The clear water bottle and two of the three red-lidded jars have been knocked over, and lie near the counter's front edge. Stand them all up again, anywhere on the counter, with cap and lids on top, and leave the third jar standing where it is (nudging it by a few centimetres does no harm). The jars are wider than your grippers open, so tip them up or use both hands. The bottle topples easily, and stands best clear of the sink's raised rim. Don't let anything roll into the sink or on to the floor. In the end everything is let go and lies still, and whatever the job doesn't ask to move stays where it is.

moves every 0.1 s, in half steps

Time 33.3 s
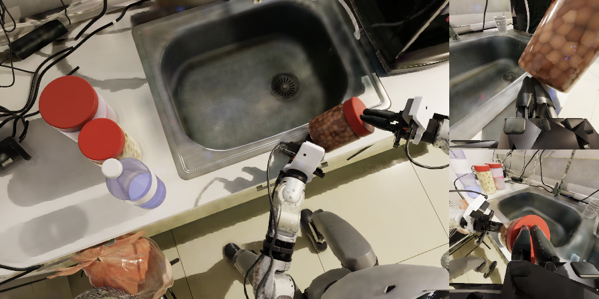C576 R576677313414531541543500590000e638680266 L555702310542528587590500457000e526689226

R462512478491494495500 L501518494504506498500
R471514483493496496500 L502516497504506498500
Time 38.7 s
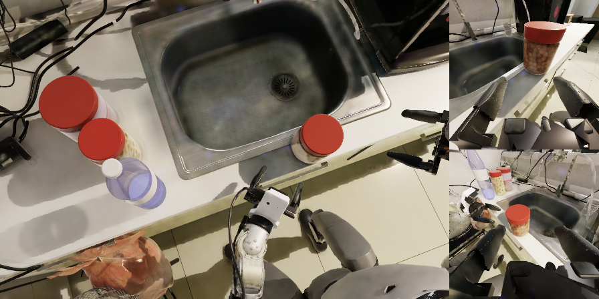C576 R587666300414534538541502591077e648671258 L536694285545525586589500454077e511685201

hold
hold
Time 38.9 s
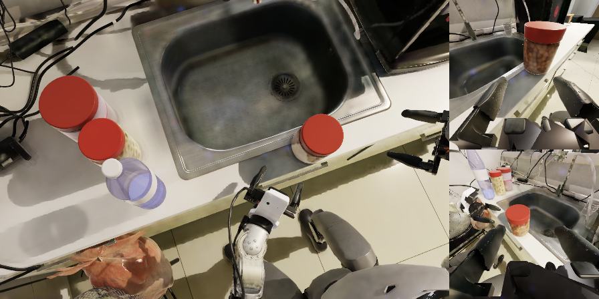C576 R587666300414534538541502591077e648671258 L536694285545526586589500454077e511685201

hold
hold
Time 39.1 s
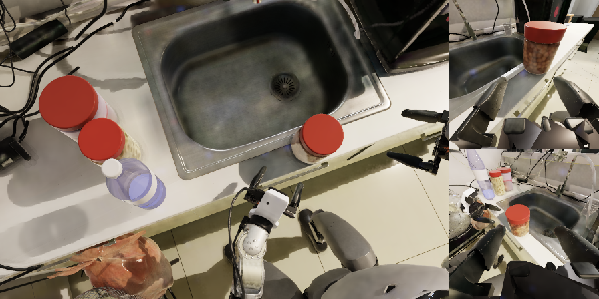C576 R587666300414534538541502591077e648671258 L536694285545526586589500454077e511685201

hold
hold
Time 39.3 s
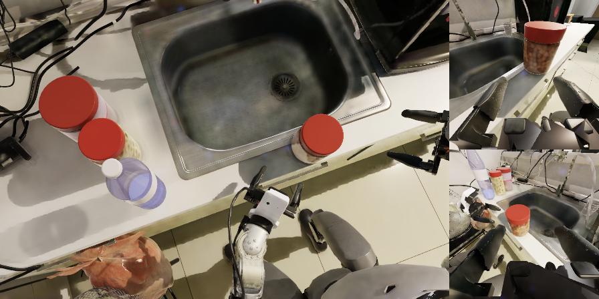C576 R587666300414534538541502591077e648671258 L536694285545526586589500454077e511685201

done
